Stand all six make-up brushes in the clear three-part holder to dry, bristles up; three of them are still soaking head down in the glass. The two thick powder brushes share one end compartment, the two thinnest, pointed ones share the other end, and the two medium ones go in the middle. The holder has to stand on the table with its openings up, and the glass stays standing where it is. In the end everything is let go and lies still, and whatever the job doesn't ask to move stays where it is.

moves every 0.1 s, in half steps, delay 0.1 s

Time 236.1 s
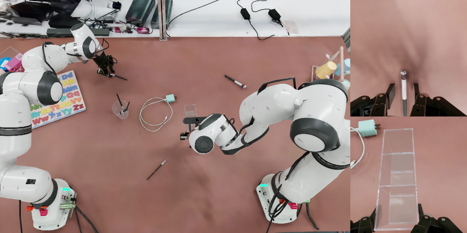C565 R528792359497587549600500506061e599642315 L411803458526596489538500593035e375685360

R500502500500502500518 L500502500500500500465
R500502500500502500518 L500502500500500500466
R500502500500502500512 L499504497500500500483
L501504498500500500494
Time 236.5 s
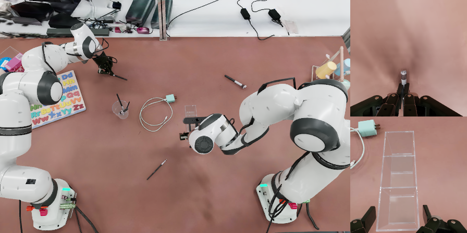C565 R528792359497587550600500506079e599642315 L411803459526596489538500593006e375685360

L501504498500500500494
L501504498500500500494
L501504498
L501504498
L501504498
L501504498
R499482493 L504476497502502501494
R499462488 L508450497
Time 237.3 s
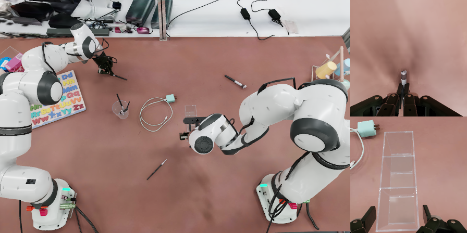C565 R528792359497587550600500505079e599642314 L411803459526596489538500593006e375684360

R500436482 L539418494512506504494
R506414480 L567388488520512506494
R516402513503488499500 L595370478529518509494
R524396549503482499500 L607366464534522513494
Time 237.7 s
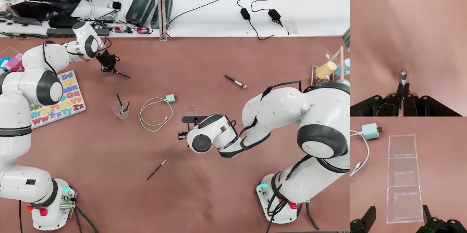C565 R526783357498587549600500504079e603639308 L421796461528596497541491591006e378680357

R528414576502480501500 L594380455532520517494
R526436588501480503500 L573398452527518517494
R521458588498482504500 L552412457525514518494
R514478559496486503500 L519434469518508516494
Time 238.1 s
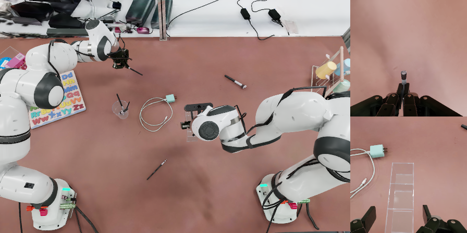C565 R529771370494586550599500513079e610636301 L440782458525596510552478583006e385669350

R509482559496484503500 L518438471518506516494
R505478564496482503500 L525434470520506517494
R506472578498480504500 L537428468525506518494
R503476567498484504500 L528434468519504515494
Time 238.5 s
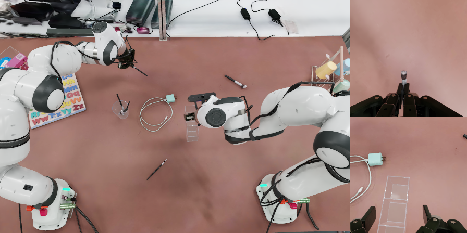C565 R532768379490587548598501519079e612635302 L448777456522596518558472577006e389664345

R508480570500482504500 L533432463521504516494
R514486573501480503500 L532430460523506517494
R518488582500478504500 L539426460526508518494
R514494568498482504500 L527434462521504516494
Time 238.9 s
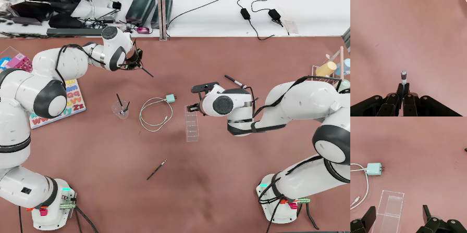C565 R536764389486586549596501526079e613635304 L458772452519594528564466569006e394661340

R517500570498480504500 L529434459521504516494
R521508572498478504500 L530432457525506518494
R525512581498476504500 L538430454529506518494
R519514567498482504500 L523438460522504514494
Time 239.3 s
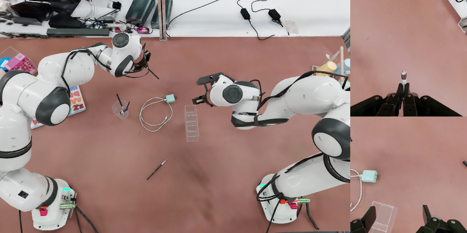C565 R541763397482586548594502533079e615636306 L466768448516592536570464562006e399658335

R523518568500480504500 L528436456522504514494
R526518570500478504500 L528434456524506515494
R537518580502476505500 L533430454528506515494
R525518563502480505500 L520440463521502511494
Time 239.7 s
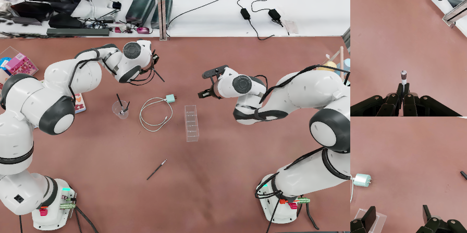C565 R548763408477586546591502542079e616637312 L477763441512588547577462552006e405656328

R529522561502480505500 L522440458523502512494
R533524562502480505500 L522438458525504513494
R540522571503476506500 L531434453528506515494
R529518561503482506500 L518442462521502511494
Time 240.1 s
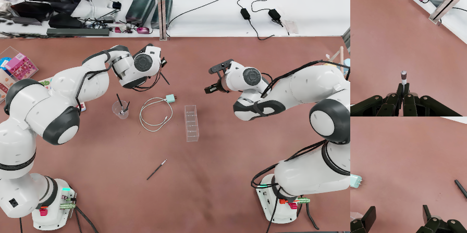C565 R556765415473585545587501550079e620638318 L485759435509583556582462543006e410655321

R532520564504482509500 L522440458523502512494
R532522564503480511500 L520440458524502515494
R539524568505478512500 L526438455527502517494
R526518559505482512500 L511444467522498514494
